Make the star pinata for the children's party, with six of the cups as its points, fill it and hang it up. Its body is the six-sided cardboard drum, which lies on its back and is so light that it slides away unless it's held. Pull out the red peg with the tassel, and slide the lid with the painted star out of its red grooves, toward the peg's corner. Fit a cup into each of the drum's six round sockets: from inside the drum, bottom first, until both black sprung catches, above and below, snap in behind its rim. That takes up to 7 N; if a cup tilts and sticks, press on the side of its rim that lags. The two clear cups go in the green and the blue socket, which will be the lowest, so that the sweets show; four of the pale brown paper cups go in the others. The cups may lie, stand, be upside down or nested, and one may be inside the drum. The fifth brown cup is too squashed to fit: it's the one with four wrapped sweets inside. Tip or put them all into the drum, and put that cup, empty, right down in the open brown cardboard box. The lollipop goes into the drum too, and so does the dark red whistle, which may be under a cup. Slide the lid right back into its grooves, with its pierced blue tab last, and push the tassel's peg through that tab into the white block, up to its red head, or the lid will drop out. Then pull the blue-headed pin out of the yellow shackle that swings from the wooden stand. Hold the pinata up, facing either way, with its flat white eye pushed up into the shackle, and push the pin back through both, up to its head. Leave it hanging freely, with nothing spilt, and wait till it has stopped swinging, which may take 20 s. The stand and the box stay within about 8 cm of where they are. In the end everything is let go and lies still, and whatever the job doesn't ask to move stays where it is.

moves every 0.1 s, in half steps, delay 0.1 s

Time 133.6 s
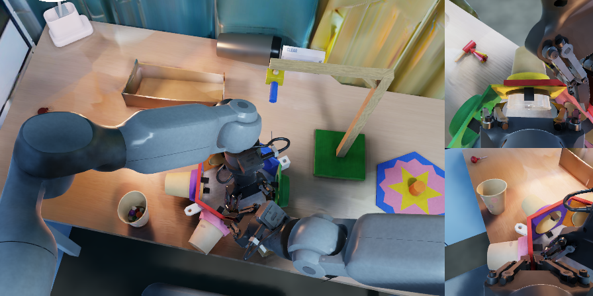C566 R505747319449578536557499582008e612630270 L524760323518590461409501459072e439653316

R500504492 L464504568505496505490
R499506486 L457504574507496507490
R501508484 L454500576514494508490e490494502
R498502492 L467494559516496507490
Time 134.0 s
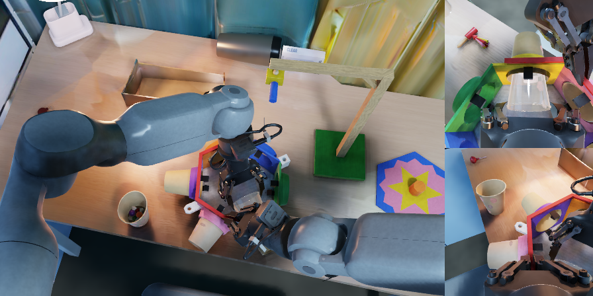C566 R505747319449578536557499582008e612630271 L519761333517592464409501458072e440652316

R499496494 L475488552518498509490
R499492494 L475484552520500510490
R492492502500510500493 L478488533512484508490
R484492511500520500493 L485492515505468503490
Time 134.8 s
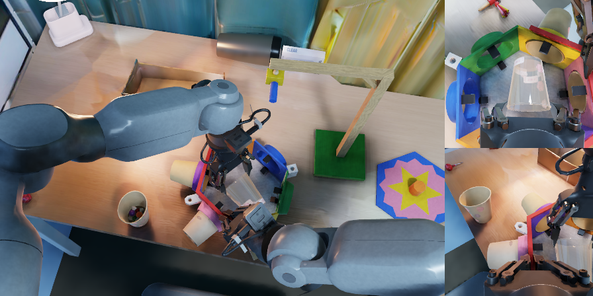C566 R502747321459579545572499569008e608635274 L514757342518596479423500436072e432649316

R479496508500516502493 L491500508502478502490
R477496509501514504493 L493500505502480502490
R481496508500512502493 L493500503500484500490
R489496506502506502493 L493500505500492500490
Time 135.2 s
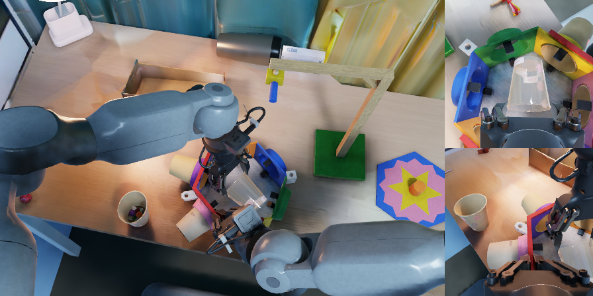C566 R500747322463579549579500561008e605639276 L514757341521596481432500426072e428649316

R489496506502504502493 L491502506500480502490
R493502507500506502493 L493500505500466502490
R491504506 L490500502500464502490
R495504505 L492500502502464502490
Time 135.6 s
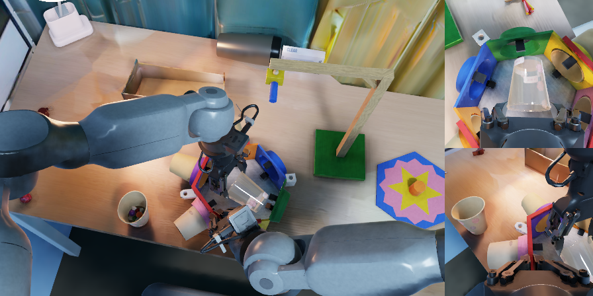C566 R498747323465579550582500558008e603641277 L514757341523596485446500416072e425651315

R497502505 L494500503502478500490
R498502502 L494500503
L493500507
L494502509
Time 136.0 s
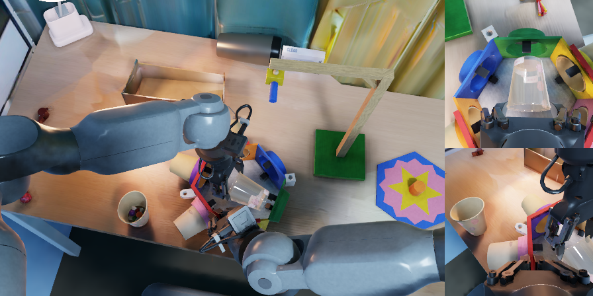C566 R498748323465579550582500557008e603642278 L514757340526596488457500410072e422652313

L494502509
L494502509
L494500509
L494500509
L494500509
L494500509
L494500509
L495500507
L497500505
L496500503
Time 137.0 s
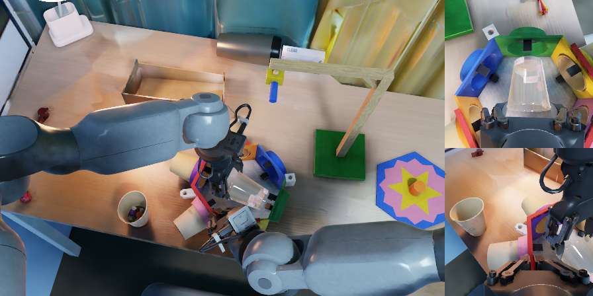C566 R498748323465579551582500557008e603642278 L513757341525596489458500409072e422652313

hold
hold
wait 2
L507506497494500489490
L517512495490500478490
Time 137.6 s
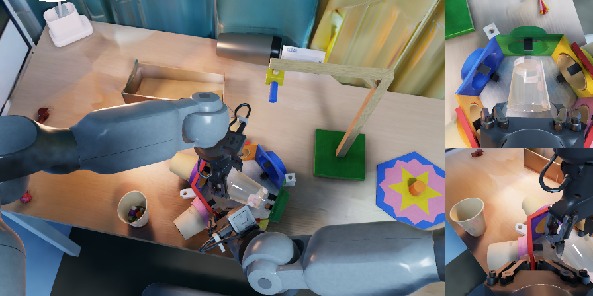C566 R498748323465579551582500557008e603642278 L513757341527596488457501410072e421653313

L523518491490498478490
L533516483490500482490
L541510480491500485490
L541508482494498491490
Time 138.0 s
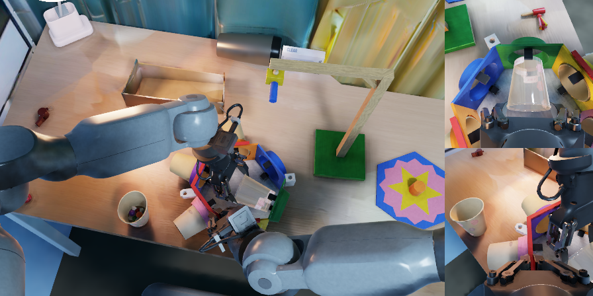C566 R498748323465579551582500557008e603642278 L519760339540590482457500410072e420657311

L541504482
L541502480
L542500477
L542500477
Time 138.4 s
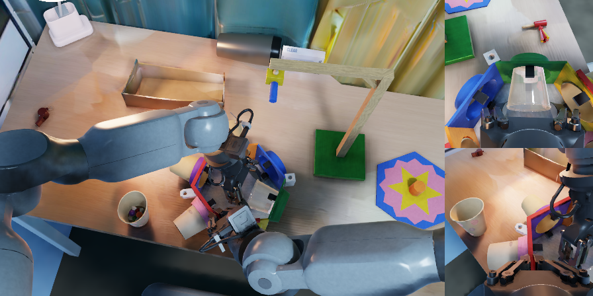C566 R498748323465579551582500557008e603642278 L526760336542589481458500409072e424660311

L528500484500502498514
L511500492
hold
L502500498500500498494
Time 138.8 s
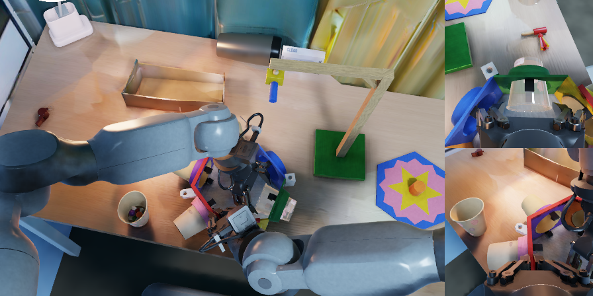C566 R498748323465579551582500557008e603642278 L530760333542588480457500409083e427661311

L504500497500500498491
L503500495498500498493
L503500495
L504502497
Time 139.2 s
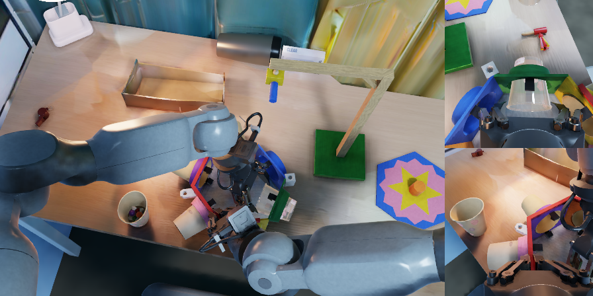C566 R498748323465579551582500557008e603642278 L530760334543588480458500409076e426661311

L504502497
L503500495
L492480502503500504508
L483460505504500509508
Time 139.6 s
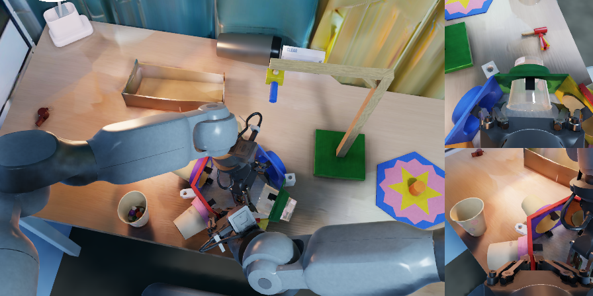C566 R498748323465579551582500557008e603642278 L530760334542588480458500409077e426660312

L468474514510502518506
L457504519514502528500
L473532505508502519470
L497540496503502506469
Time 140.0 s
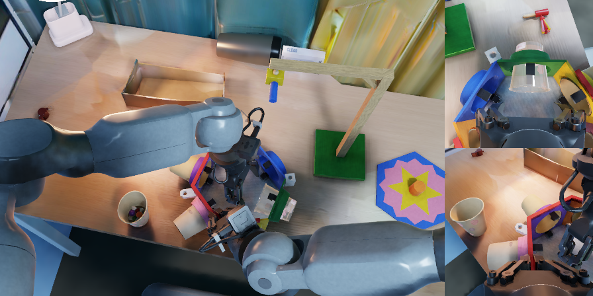C566 R498748323465579551582500557008e603642278 L523758337529595487458500409079e427655313

L501550496500500502470
L503550493498500500485
L518532488500500500493
L528516484e527504503
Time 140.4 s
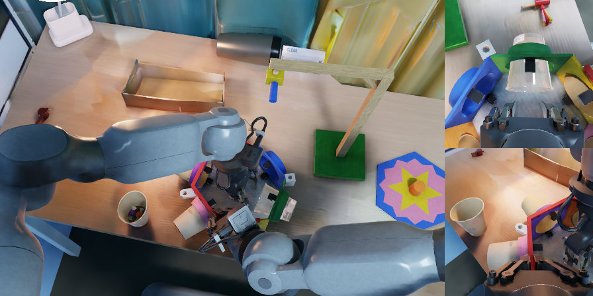C566 R498748323465579551582500557008e603642278 L524766337528595487458500409046e431658313

L541504478e531498504
L535502483
L534502485
L534502485
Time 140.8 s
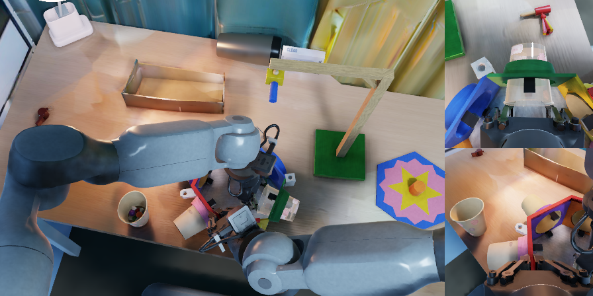C566 R498748323465579551582500557008e603642278 L530767333528595488458501409045e436659313

L528502484
L524500487
L515500491
L509500494
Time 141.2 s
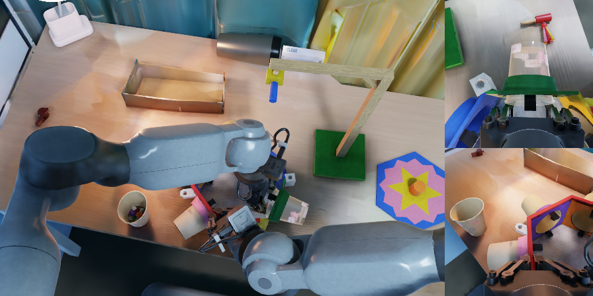C566 R498748323465579551582500557008e603642278 L535767331527595488457501409045e439660313

L502486498
L502472498
L504462497
L505460495
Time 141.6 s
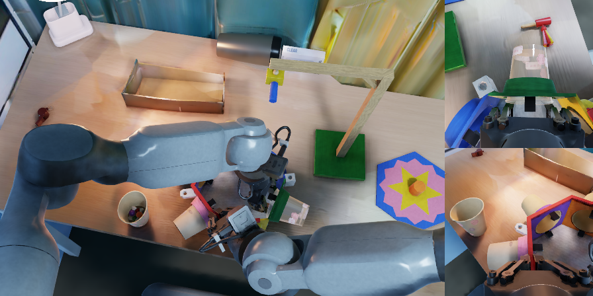C566 R498748323465579551582500557008e603642278 L535764331527595488458501409045e439658314

L505462495
L506462497e496468511
L506476497e500476508
L500492500
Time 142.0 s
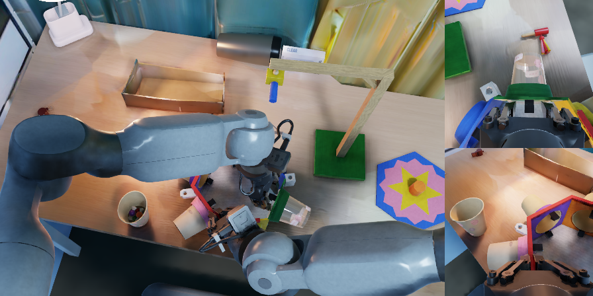C566 R498748323465579551582500557008e603642278 L536757331528595488458501409045e437654315

L475488507
L452474517
L459476520
L464466513
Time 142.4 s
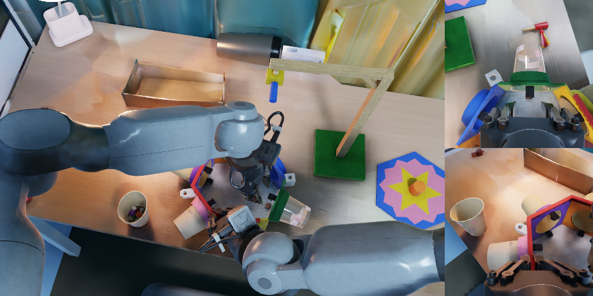C566 R498748323465579551582500557008e603642278 L529753334528595488458501409045e432650316

L458450512
L452436524e456442505
L459432518e460438502
L475460509
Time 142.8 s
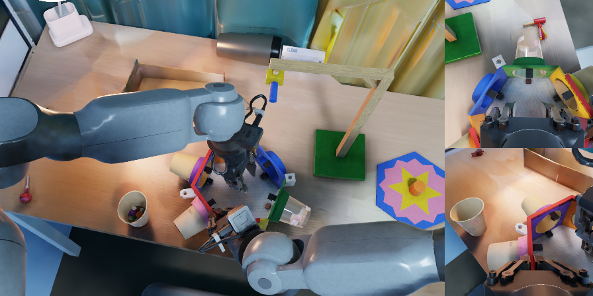C566 R498748323465579551582500557008e603642278 L520743338528595488458500409045e424642316

L494490499
L502504489
L502502491
L503502493
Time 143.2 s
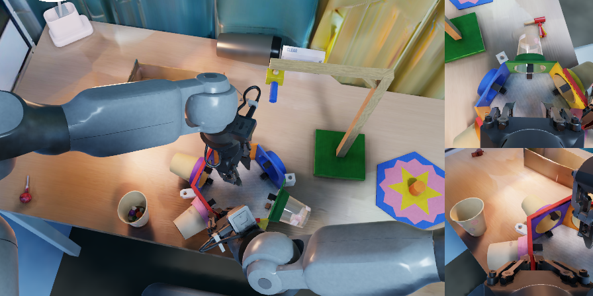C566 R498748323465579551582500557008e603642278 L518739340528595488458501409045e421639316

L503502493
L503502493
L501502494
L501502494
L503502493
L503502493
L501502494
L501502494
R500500500500500500523 L482502489492512491495
R500500500500500500523 L460500483485524485495
R500500502500500500519 L441504491485526485493
R500498502500500500505 L444504493485526485495
R511472496502502500500 L451504491487522486492
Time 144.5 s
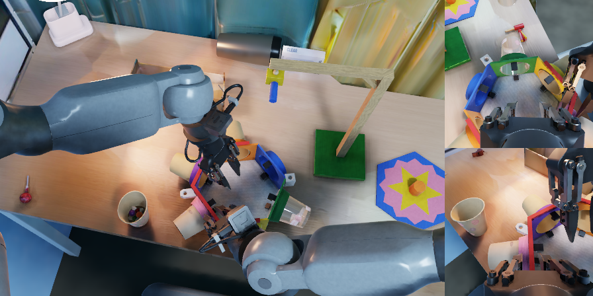C566 R498748323464579550582500558030e603641277 L511738337535590474443498418038e415639314

R525444491504504501500 L456504494489518488494
R527436493505504503500 L466502490489516488500
R550466505508512511514 L462502493488518488500
R570492515514518520514 L458500492487522486500
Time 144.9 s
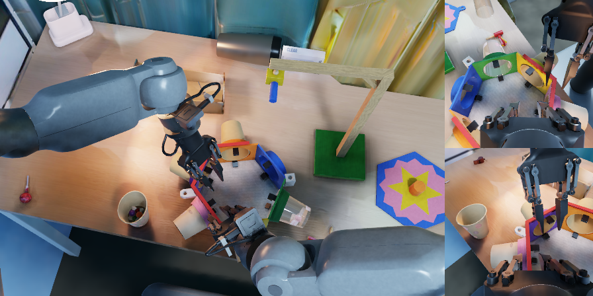C566 R501739322463576553583501556032e608638273 L502738335538584461431498428032e410641312

R566512505509516513509 L469502498492514489500
R569516499508518511500 L471502498492514489500
R568504505513520516500 L468500492489520488500e509500504
R573514498508518511500 L467502496490514490500e511496506
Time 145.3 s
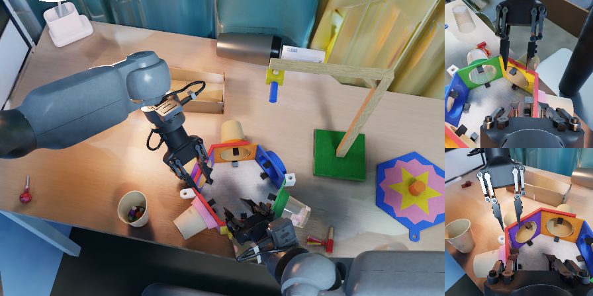C566 R512738324461565565588506546043e618640262 L495738333539577450421500439032e410643312

R573512496510516508513 L480504502495506497500
R577508495512518510513 L494502503
R588514489512520508509
R557512491505512503500
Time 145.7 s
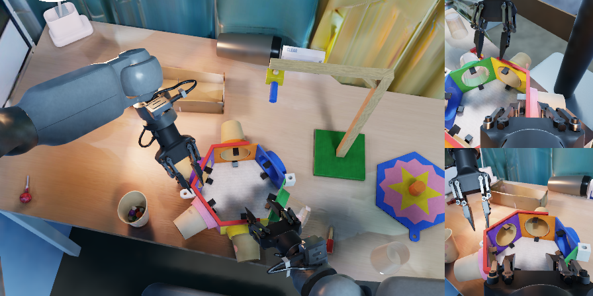C566 R525739324464556575592510537055e624643250 L491739333538575446418500442032e411642312

R556516483507512503514e517512454 Le507484507
R564512481513514506513e518516446 Le509480506
R582526472511516504509
R557520481506510501500
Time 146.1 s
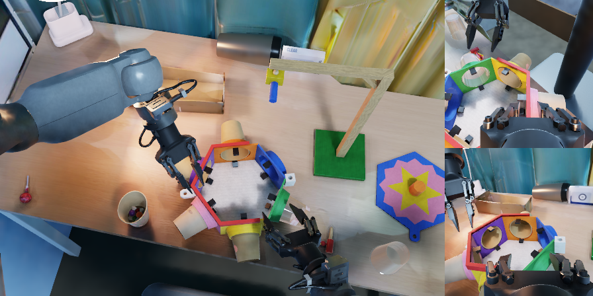C566 R536740322468548582595512530068e628645241 L491738333538575446418500442032e412640313

R555520477506510501500
R560516474513512504500
R574530461513514502500e508524446
R550526472506510499500e507520452 Le507486505
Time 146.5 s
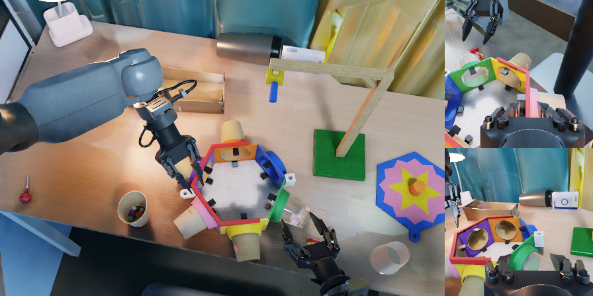C566 R547742317473540588596512525069e629647234 L491738333538574445418500442032e412640313

R549526468504510499514 Le507486505
R552520463508510498514
R566532452506512497510
R543522467504508499500e503512461
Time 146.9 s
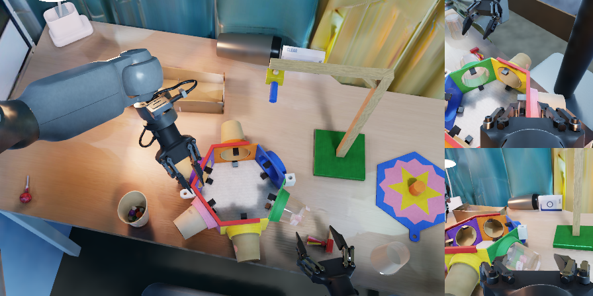C566 R556746311479534592598511519081e630651227 L491738333538574445418500442032e413638314

R543522467502508498507e504512456
R554520461503510495507
R566528450503512493505
R544520465501510496500e499516431 Le507490503
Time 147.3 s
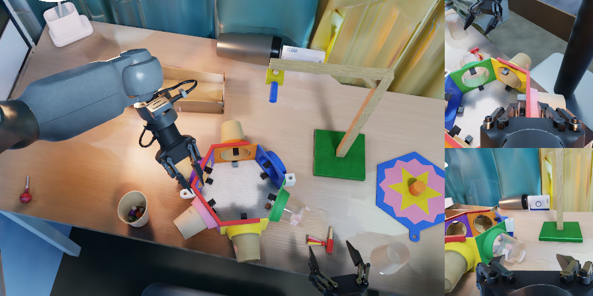C566 R565750304484531594599509514088e630654218 L491738333538574445418500442032e413638314

R548522462501512496500 Le507488505
R555520461503512495500
R572526451501516494500
R550520462497510496500
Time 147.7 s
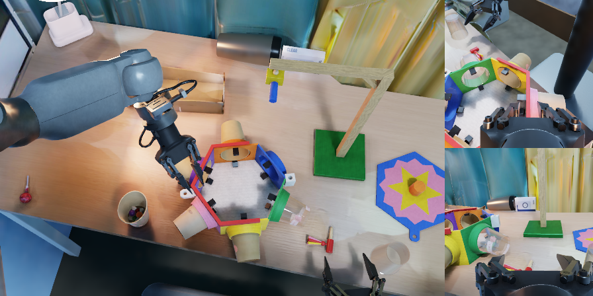C566 R574752298492529595600506507089e629657204 L491738333539574445418500442032e413637314

R546518465497512496500
R561512470501516494500
R566518465501516494500
R545516471499512496500
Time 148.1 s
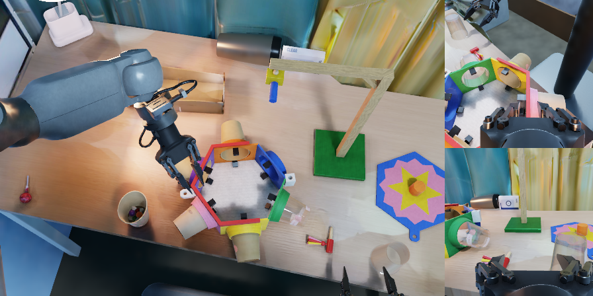C566 R585755293502529596600502498089e627658193 L491738333539574445418500442032e413637314

R538512476498512498500
R536504487500512500500
R537504491500512498500
R531504492500510498500
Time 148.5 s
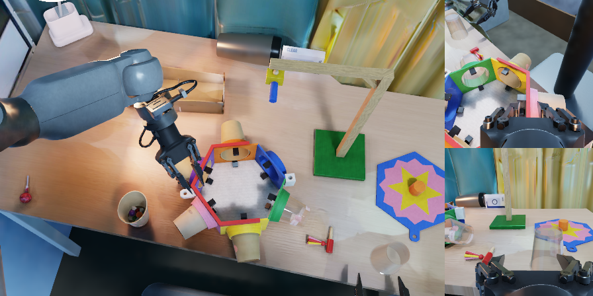C566 R592757289510529595599501490089e625659186 L491738333539574445418500442032e413637314

R526502495500508498500
R524502495500506498500
R518502497500506500500e490504478 Le507490503
R516502497e487506474 Le507490503
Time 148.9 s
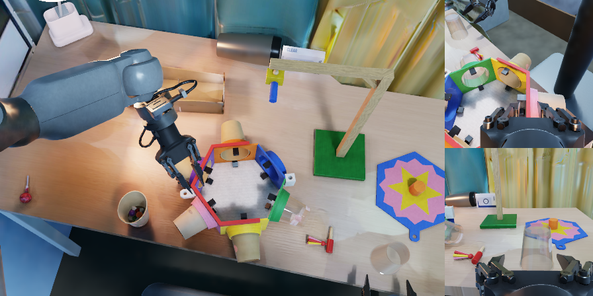C566 R597757288514529595599500485089e624659184 L491738333539574445418500442032e414637314

R515504495500504500500
R515504495500504498500
R514502497500504498500
R512500498
